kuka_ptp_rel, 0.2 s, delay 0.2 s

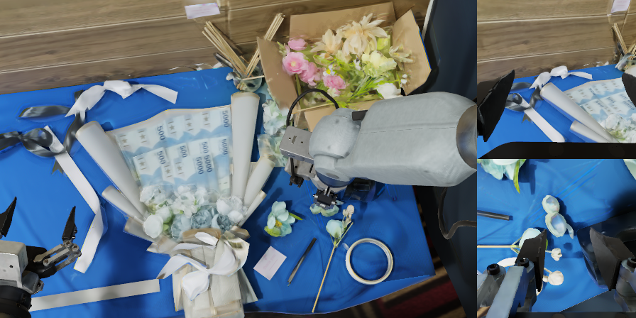R joints 70 80 -130 107 119 -33 -4, 413 -156 89, 3 -7 -100, 85 -52 7, 38. L joints 102 -55 -71 -134 -48 27 17, 422 323 278, 92 -28 -26, -29 -96 0, 92. Camera 125 65 1182, 33 -6 -94, -17 -99 0

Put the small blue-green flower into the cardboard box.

R: PTP_REL {A1 -0.10, A2 -0.05, A3 -0.02, A4 -0.03, A5 0.01, A6 0.08, A7 0.12}
R: GRIP(40.0)
